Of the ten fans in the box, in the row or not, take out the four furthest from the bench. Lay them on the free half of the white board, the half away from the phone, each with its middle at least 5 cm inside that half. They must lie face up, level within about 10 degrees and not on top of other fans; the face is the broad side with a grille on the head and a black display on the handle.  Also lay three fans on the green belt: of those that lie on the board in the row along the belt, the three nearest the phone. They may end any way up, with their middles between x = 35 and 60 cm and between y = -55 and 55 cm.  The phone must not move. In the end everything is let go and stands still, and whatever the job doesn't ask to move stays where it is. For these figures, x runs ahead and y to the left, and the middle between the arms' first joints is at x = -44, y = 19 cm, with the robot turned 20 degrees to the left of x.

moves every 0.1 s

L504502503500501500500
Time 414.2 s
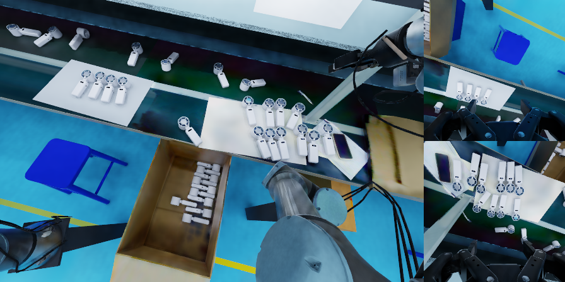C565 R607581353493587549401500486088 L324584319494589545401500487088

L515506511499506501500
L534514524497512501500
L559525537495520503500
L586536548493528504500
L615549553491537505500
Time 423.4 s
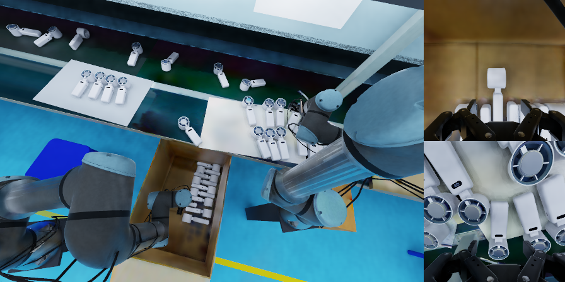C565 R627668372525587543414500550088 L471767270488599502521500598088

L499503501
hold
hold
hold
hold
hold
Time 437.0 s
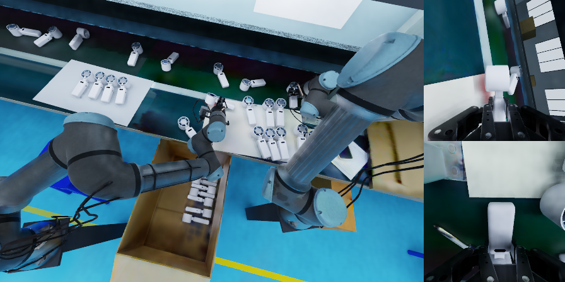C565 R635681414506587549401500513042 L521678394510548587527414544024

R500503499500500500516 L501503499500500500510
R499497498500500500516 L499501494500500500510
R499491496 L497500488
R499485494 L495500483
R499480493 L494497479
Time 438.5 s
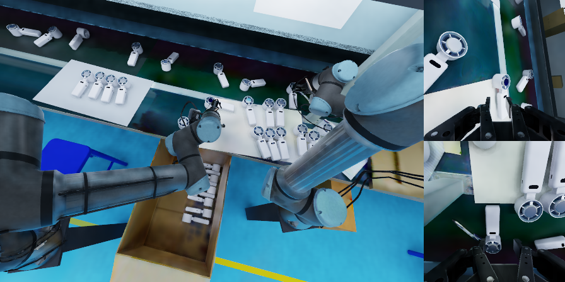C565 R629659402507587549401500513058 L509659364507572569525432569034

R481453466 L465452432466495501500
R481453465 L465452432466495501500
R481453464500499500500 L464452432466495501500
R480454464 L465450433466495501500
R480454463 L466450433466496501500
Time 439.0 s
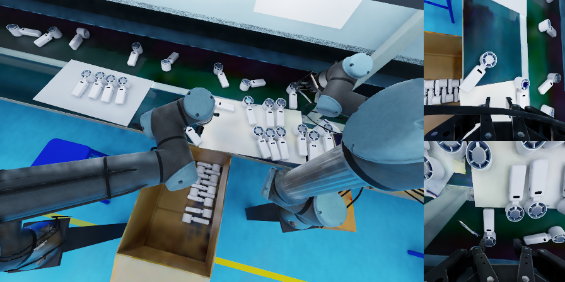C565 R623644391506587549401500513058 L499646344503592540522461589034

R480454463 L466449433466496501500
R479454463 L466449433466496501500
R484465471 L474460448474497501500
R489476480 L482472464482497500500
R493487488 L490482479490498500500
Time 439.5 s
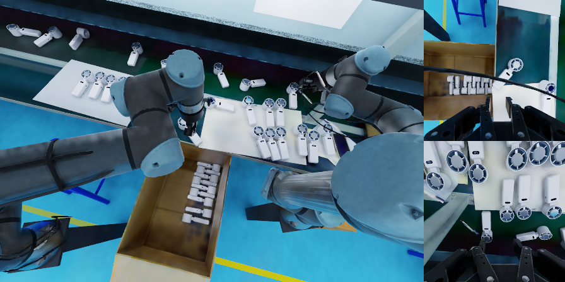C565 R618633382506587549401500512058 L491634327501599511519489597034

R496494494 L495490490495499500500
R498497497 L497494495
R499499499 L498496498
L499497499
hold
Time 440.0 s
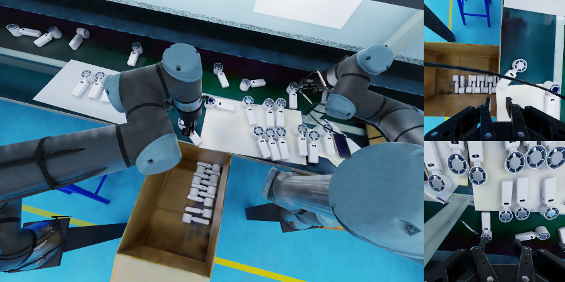C565 R618631381506587549401500512058 L490632325501600508519492598034

hold
hold
hold
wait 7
R499505501
R497520503
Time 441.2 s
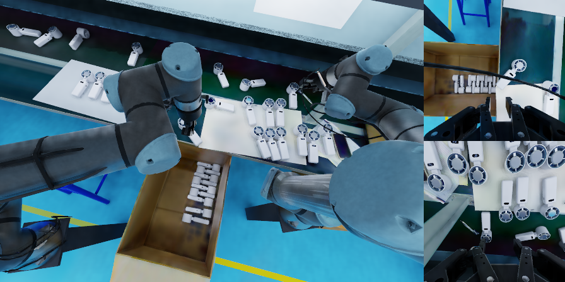C565 R618632381506587549401500512058 L490631325501600508519492598034

R494542505
R489565504
R483583501
R478591496
R475590489
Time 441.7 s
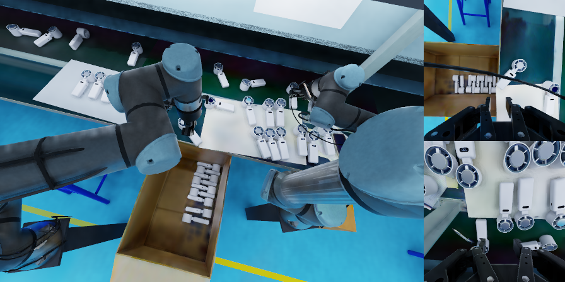C565 R614651382506587549401500512058 L490632325501600508519492598034

R475580485
R479562485
R485541488
R491524492
R495513495
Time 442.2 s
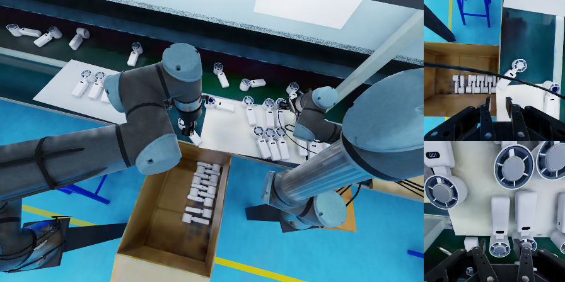C565 R609668379506587549401500512058 L490632325501600508519492598034

R497507497
R498504498
R499502499
hold
hold
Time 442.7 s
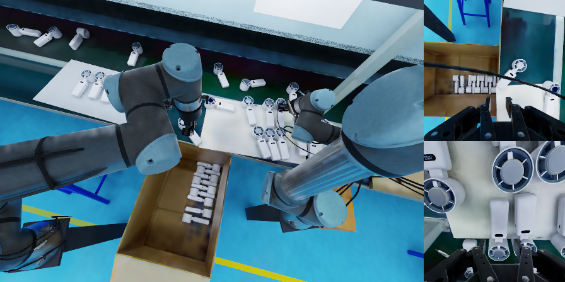C565 R608669378506587549401500512058 L490632325501600508519492598034

L503505499
L512520495
L524544487499500499500
L538573478498500499500
L549603466497499499500
L541588470497499499500
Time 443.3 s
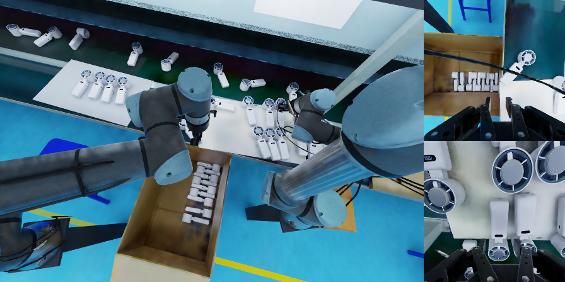C565 R608669378506587549401500512058 L498647320502600507518493598034

L544608460496499499500
L543628449496500499500
L533606457496500499500
L531627445496500499500
L520595458497500500500
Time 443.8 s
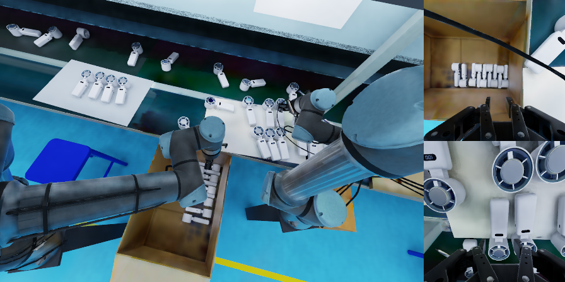C565 R608669379506587549401500512058 L510680307502600503518497598034

L517617445496499500500
L509636432495499500500
L505613443496499500500
L496627433495499500500
L493593450497500500500
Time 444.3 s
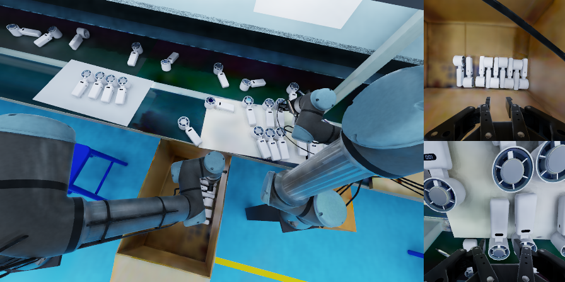C565 R608669379506587549401500512058 L513716290502600498517501598034

L484606441496500501500
L474614435496500501500
L477592447497500501500
L469596443496500501500
L463592445496499501500
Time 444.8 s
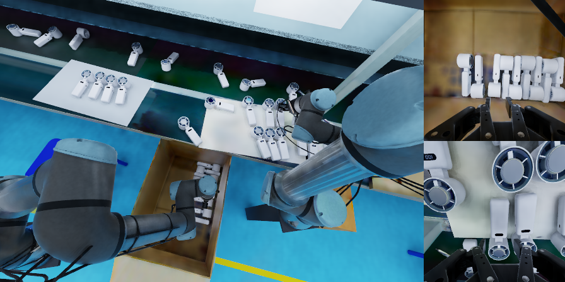C565 R608669379506587549401500512058 L507746273502600494517505598034

L459588446496499501500
L459577452497499501500
L467558464
L477538476
L486522486
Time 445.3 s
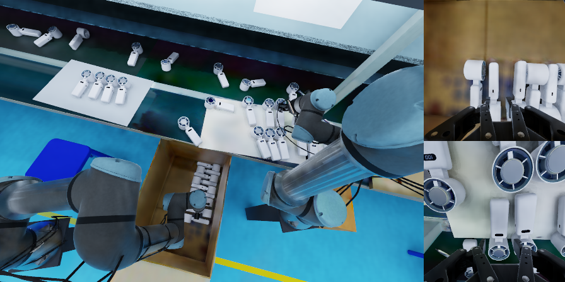C565 R608669379506587549401500512058 L497767260501600492516508598034

L493512493
L496506497
L498503498
hold
hold
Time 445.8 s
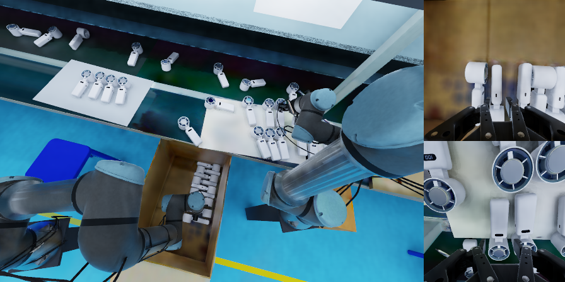C565 R608669379506587549401500512058 L495769258501600491516508598034

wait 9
L501499501
hold
hold
hold
hold
hold
R500506501 L500505499
R500511503 L500510499
R500514504 L500513498
R500518504 L499518498
R501520505 L499520497
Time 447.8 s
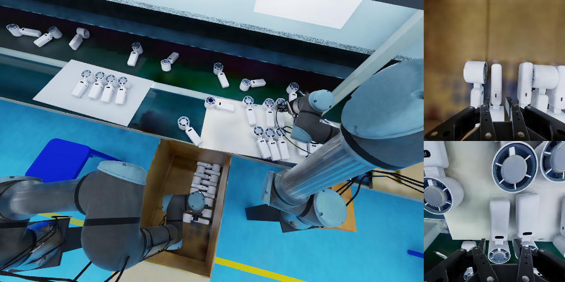C565 R608672379506587549401500512058 L496771259501600491516508598034

R501520505 L499519497
R501521505 L498520497
R500522506 L498521498
R500520506 L498520498
R500516505 L499517498
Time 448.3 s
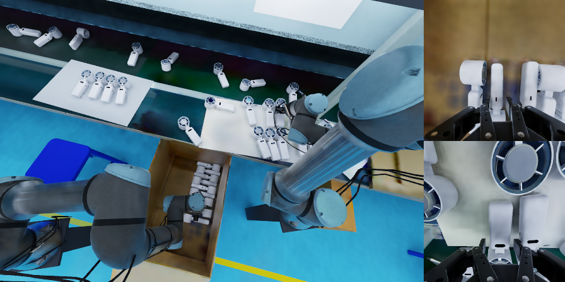C565 R608678381506587549401500512058 L495776258501600491516508598034

R501512504 L499515498
R501509503500499500460 L499512498500501500466
R501507503500499500460 L499510499500501500466
R500505502501499500460 L498507499500501500466
R500503502 L498505499
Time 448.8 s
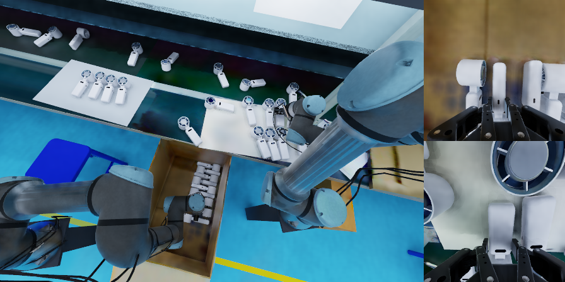C565 R609681382506587549401500511045 L496779258501600491517508598025

R500501502501500500460 L498504499500500500474
R500501501500500500460 L498504499500500500476
R500501500500500500460 L498503499500500500476
R500501500500500500460 L498503499500500500476
R500492500 L497487501
R500483501 L497470502
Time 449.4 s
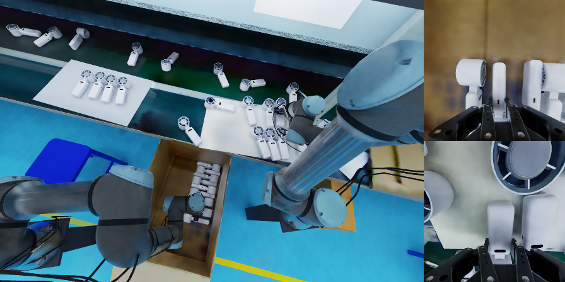C565 R609681382506587550401500511042 L496779258501600491517508598024

R501474503 L497455503
R502466507 L499443504
R502464509 L498438503
R502463511 L498437502
R502463513 L498436501
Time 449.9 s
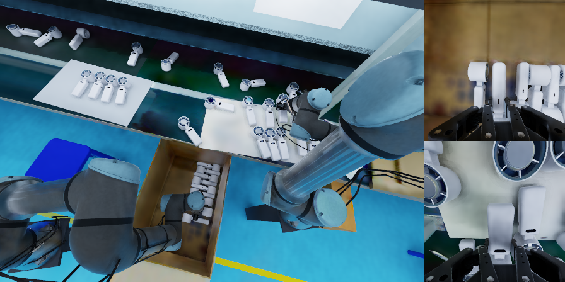C565 R609672384506587550401500511042 L495762259501600491517508598024

R503463514 L498437500
R502471511 L498452500
R502479508 L499468500
R501487505 L499482500
R501493503 L499492500
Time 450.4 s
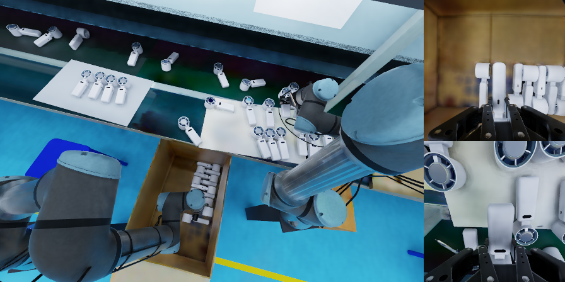C565 R610665386506587550401500511042 L495749259501600491517508598024

R500496502 L499496500
R500497501 L499499500
R500498501
hold
hold
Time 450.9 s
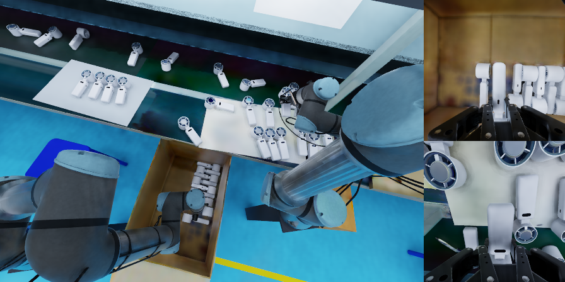C565 R610664387506586550401500511042 L495749259501600491517508598024

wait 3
R502502510
R508508534
R515519565499501500490
R519532591
R520542601
R516542589500502500490
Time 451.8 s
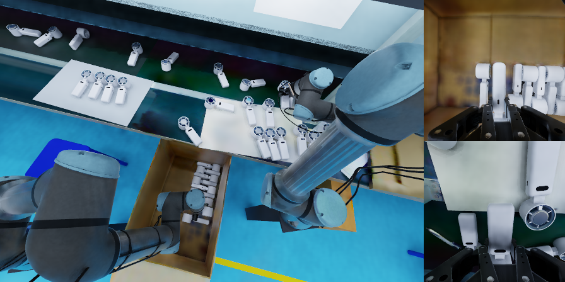C565 R614670406506587549401500512042 L495749259501600491517508598024

R511533564
R506522539
R503513520
R501507510
R500504504
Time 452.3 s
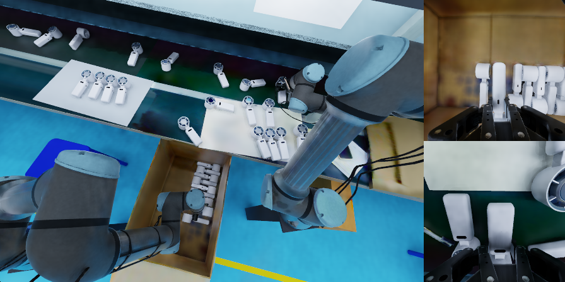C565 R616676419507586550401500513042 L495749259501600491517508598024

R500502502
hold
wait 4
L500478501
L500456502
L502436507507498499490
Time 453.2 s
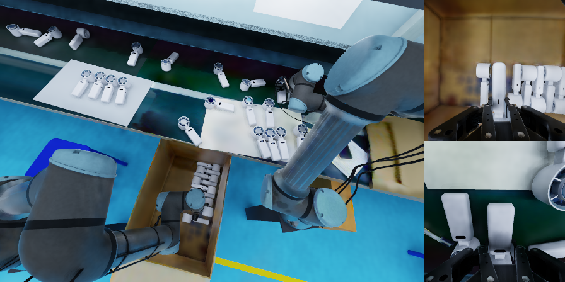C565 R616677419507587550401500513042 L495747259501600491517508598024

L503423511515496498490
L504417517523494496490
L506415521528493495490
L508415528531493494490
L510416532532493494490
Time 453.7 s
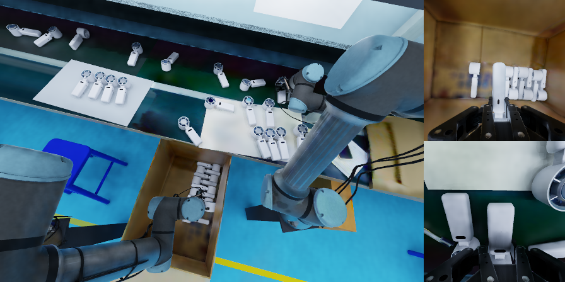C565 R616676419507587550401500513042 L497721264505599514511485598024

L512418538532493494490
L513419542532493494490
L515422547532492494490
L516424551533492494490
L519427555533492494490
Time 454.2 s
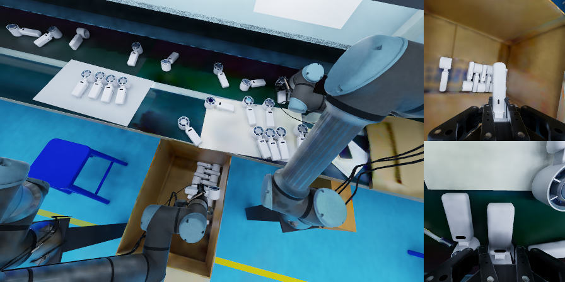C565 R616676419507587550401500513042 L501698277508588547502453588024

L520430558533493493490
L521433561533493493490
L522436564533493493490
L517451549525494495490
L512467534517496497490
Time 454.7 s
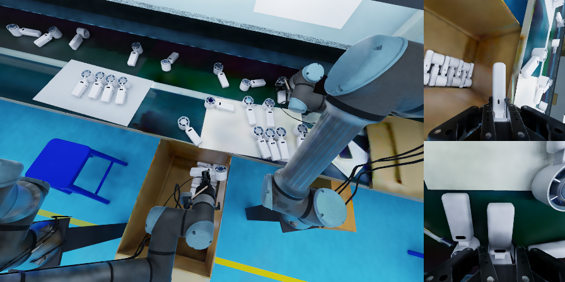C565 R616676419507587550401500513042 L507679295509567573492427568024

L506482519509498499490
L503492510505499500490
L501497505
L500499503
hold
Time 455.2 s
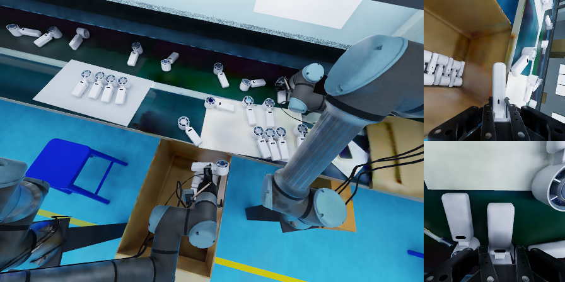C565 R616676419507587550401500513042 L508675299508563578491423563024

hold
hold
L504500503
L516499515
L532496535499500499490
L548494560
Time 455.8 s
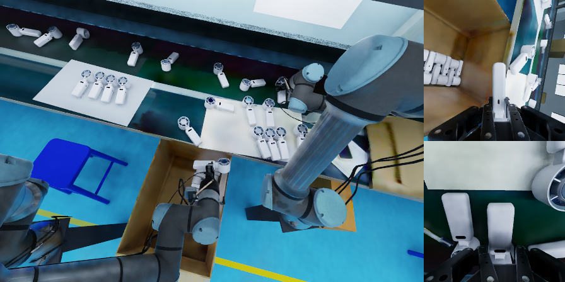C565 R616676419507587550401500513042 L512675302508562578491423563024

L560491587
L565488612501499498490
L551490594
L546489609502499499490
L538487620503499499490
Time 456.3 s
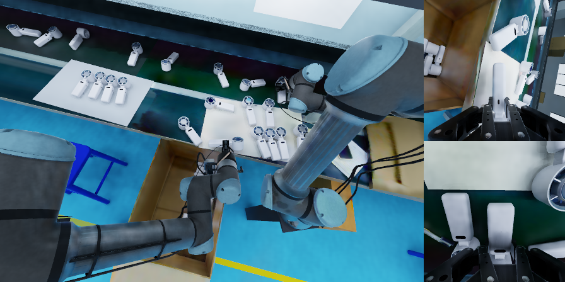C565 R616676419507587550401500513042 L529672331508562578490422562024

L527490597503500499490
L521488607504500499490
L512488606505500499490
L507489602505499500490
L502491585504499500490
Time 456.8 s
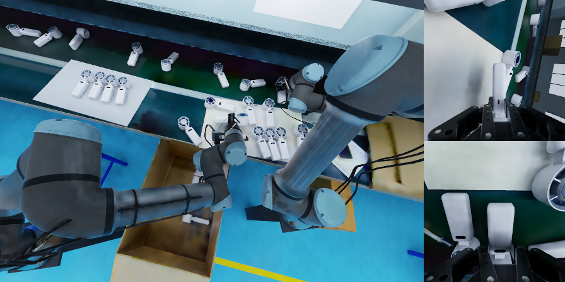C565 R616676419507587550401500513042 L535669363508558581489420559024

L500493558
L499496535
L500498518
L500499508
L501499503
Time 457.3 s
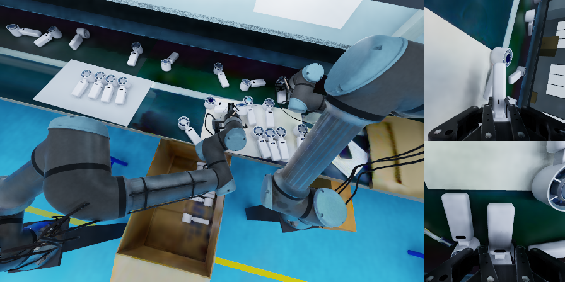C565 R616676419507587550401500513042 L534667374507557582489419557024

hold
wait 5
R500503500 L500506500
R500505500 L500512500
R500508500 L500518500
R500507500 L500518500
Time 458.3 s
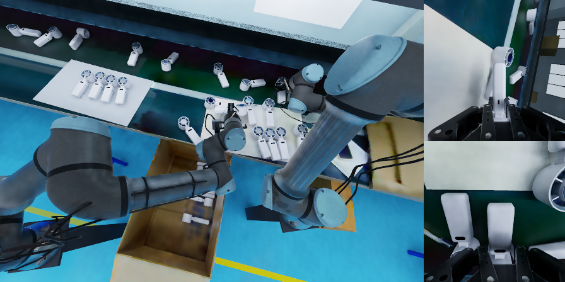C565 R616677419507587550401500513042 L535669374507557582488419557024

R500509499 L500520500
R500509499 L500521500
R500510499 L500523500
R500509499 L500519500
R500509499 L500516500
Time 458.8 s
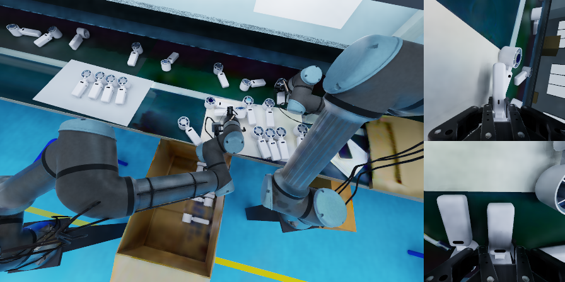C565 R616680419507586550401500513042 L535675374507557582488419557024

R500508499 L500512500
R500507499500500500517 L500509500500500500514
R500507499500500500516 L500507500500500500510
R500505499500500500516 L500505500500500500510
R500504499500500500516 L500503500500500500510
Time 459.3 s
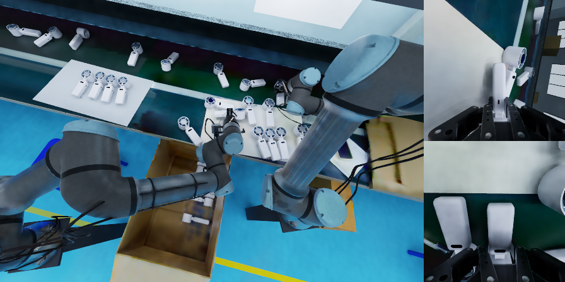C565 R616682419507586550401500513049 L535678374507557582488419557030

R499497498499500500516 L500502494500500500510
R499491496 L500501488
R499485494 L500500482
R499480493 L499498478
R499482493 L500495480
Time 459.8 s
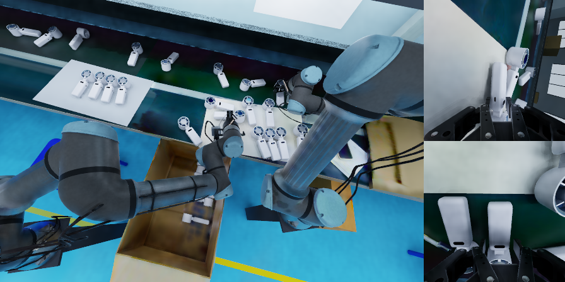C565 R616679418507587549401500513058 L535679371507557582488419557034

R497475487 L496483468492501501516
R496467480 L492471455484501502516
R493460472500496500500 L486460442476502503516
R492455466500493500500 L481453433471502504516
R490452462500490500500 L475450428468502504509
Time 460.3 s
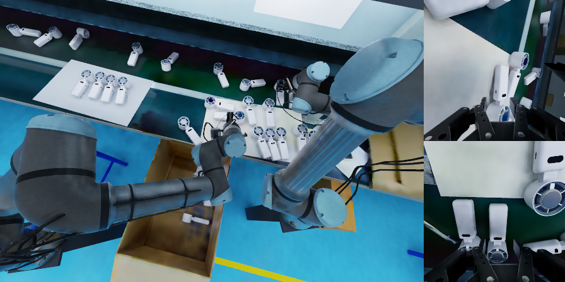C565 R614669412506587549401500511058 L533671357507570571491430571050

R492463469500492500500 L478461444475501504500
R491462467500491500500 L475461443475501504500
R494474476500493500500 L481472459482501503500
R495482483500495500500 L487480471488501502500
R497490490500497500500 L492488483493501501500
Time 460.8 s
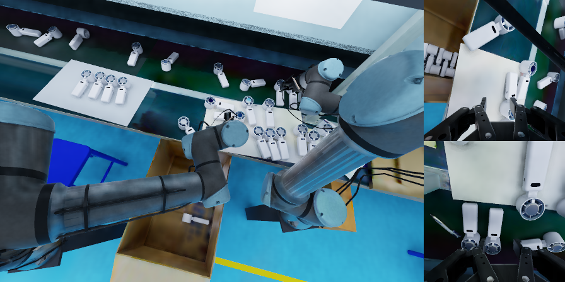C565 R612659404502587550400500503058 L527661343505585553494447585050

R498495495 L495493491496500500500
R499498497 L497496495
R499499498 L498497497
L499498499
hold
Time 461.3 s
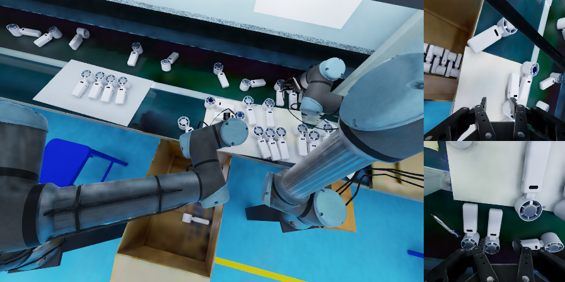C565 R612658403501587550400500502058 L526660341506586550494450586050

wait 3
R494504493
R477513474
R457524448
R441533424
R436536412
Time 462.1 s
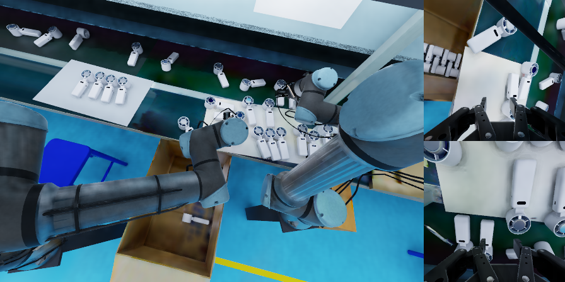C565 R603663392501587550400500502058 L526659341506586551494450586050

R445531419
R461521441
R477512463
R488506480
R494503490
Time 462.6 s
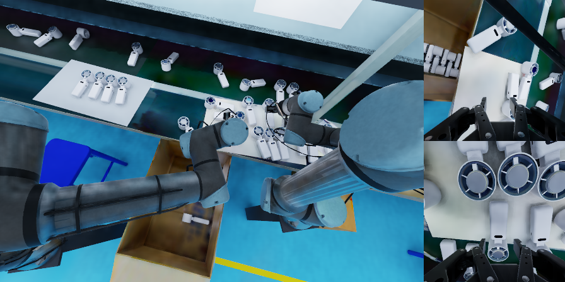C565 R592669376501587550400500502058 L526659341505586551494450586050

R497501496
R499500498
hold
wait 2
L499505493499501501500
L497520475494503501500
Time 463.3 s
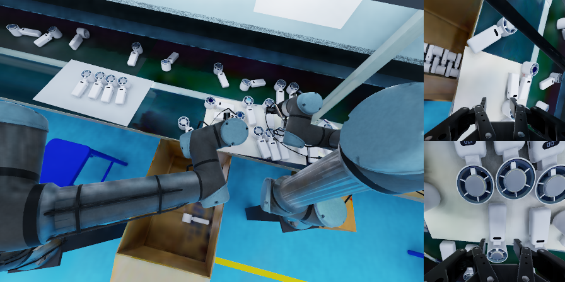C565 R592669375501587550400500502058 L526660341505586550494450586050

L492541447487506503500
L484562413479509504500
L473579382471512505500
L476565400476510505500
L464570382472511506500
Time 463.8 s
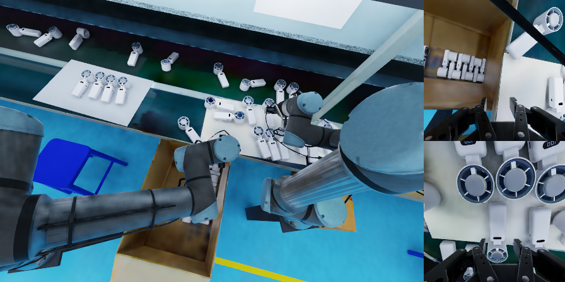C565 R592669375501587550400500502058 L521678316505595531504469595050

L471549413479508504500
L458554394474509506500
L445555379470509507500
L453544400475508506500
L443542392473508507500
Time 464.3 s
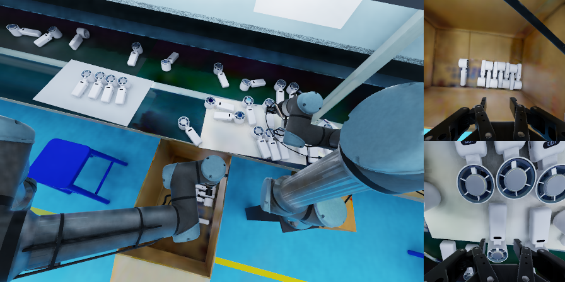C565 R592669375501587550400500502058 L509695284500600504514496599050

L439536396474507507500
L439530402475506507500
L448522420480505506500
L463513445486503504500
L477506467492502502500
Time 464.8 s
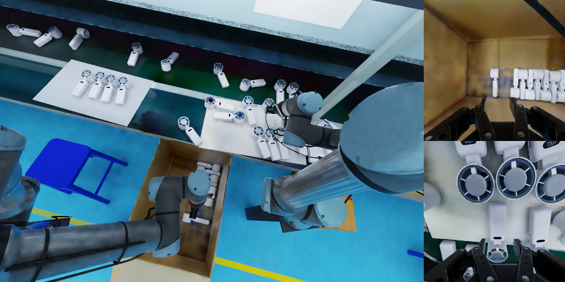C565 R592669375501587550400500502058 L493704258493598481519520596050

L488502483496501501500
L495500492
L498499496
L500499498
hold
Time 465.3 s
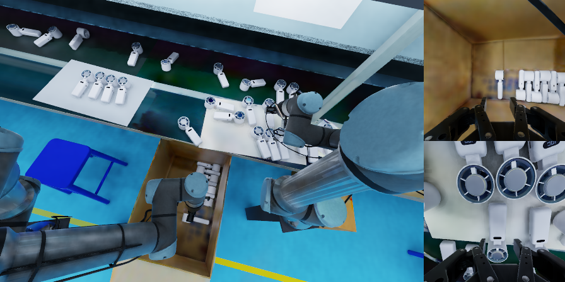C565 R592669375501587550400500502058 L490704255493597479520522595050

hold
L503508499
L510530497
L518564494
L524601489
L523634485
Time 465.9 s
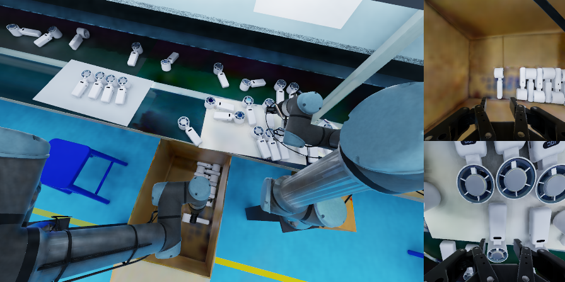C565 R592669375501587550400500502058 L494716254493597479520522595050

L517613487
L509625485
L500628485
L497601488
L492598488
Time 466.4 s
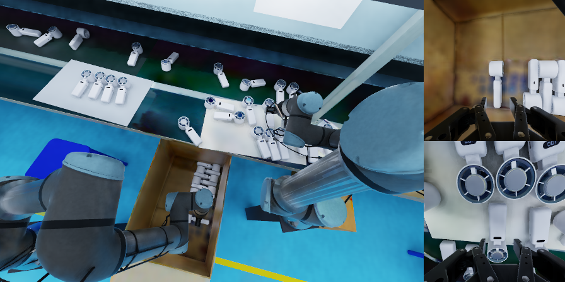C565 R592669375501587550400500502058 L497752249493597479520522595050

L491577491
L492555494
L494536496
L496520498
L498511499
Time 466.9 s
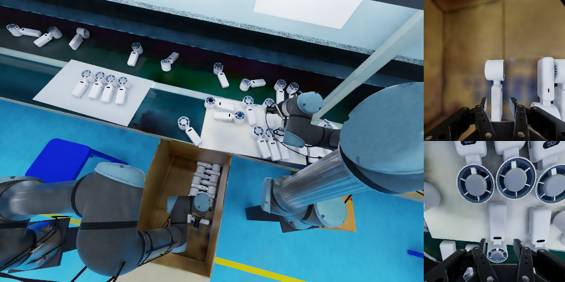C565 R592669375501587550400500502058 L496768247493597479520522595050

L499506500
L499504501
hold
hold
hold
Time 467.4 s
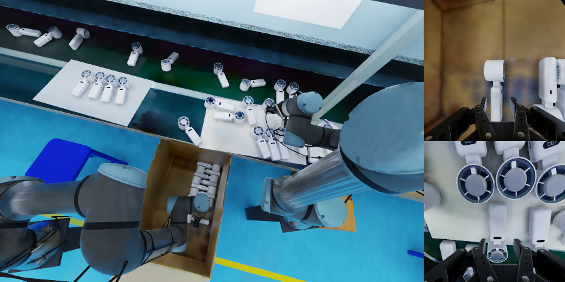C565 R592669375501587550400500502058 L495769247493597479520522595050

hold
hold
hold
hold
hold
L501498499
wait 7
R500506502 L499506499
R501512503 L498511498
